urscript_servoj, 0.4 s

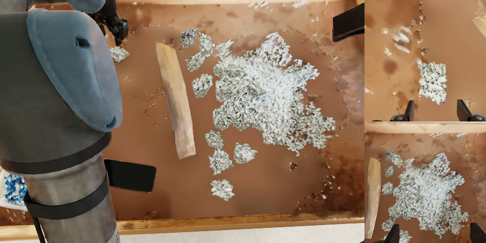R joints -71 -54 -112 -77 81 15, 380 -307 433, 49 0 -87, 1 -100 1, 87. L joints -87 -124 -81 -65 90 37, 701 154 98, 0 0 -100, -57 -82 -1, 57. Camera 67 6 767, 46 -6 -89, -7 -100 3
servoj([-1.2430, -0.9394, -1.9513, -1.3375, 1.4130, 0.2644]) # right
rq_move(0) # right
servoj([-1.5153, -2.1661, -1.4123, -1.1317, 1.5737, 0.6530]) # left
rq_move(90) # left

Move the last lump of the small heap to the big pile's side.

servoj([-1.5282, -2.2553, -1.4031, -1.0538, 1.5737, 0.6405]) # left
rq_move(53) # left
